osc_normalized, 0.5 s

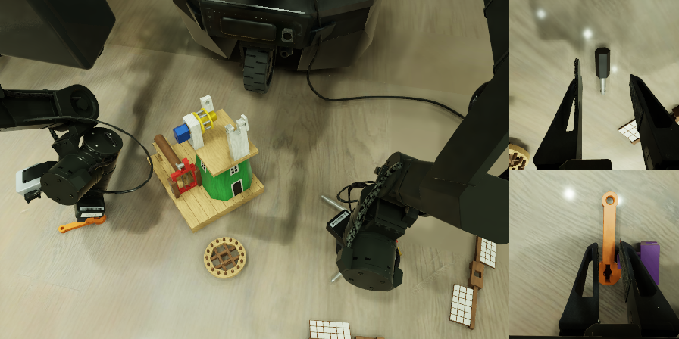R 284 -231 40, 29 -41 -87, -82 -57 0, 18. L 254 265 43, 2 0 -100, 59 81 1, 36. Camera 516 163 642, -56 -14 -82, -25 97 0

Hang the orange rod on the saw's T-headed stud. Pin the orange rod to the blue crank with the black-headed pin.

[0.015, -0.029, -0.064, 0.007, -0.010, -0.008, 0.66, -0.001, 0.006, -0.074, 0.000, -0.002, 0.018, 0.30]
